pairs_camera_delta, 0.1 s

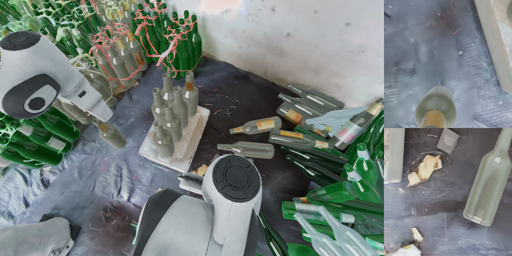R 67 188 510, 1 42 91, 96 26 -13, 78. L -335 -65 611, 2 39 92, 82 52 -23, 51. Camera 866, 0 -41 -91

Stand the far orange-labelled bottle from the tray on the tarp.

L: position x=+43 y=-28 z=-34 rotation rx=+1.1 ry=+1.5 rz=+1.0 grip=+1
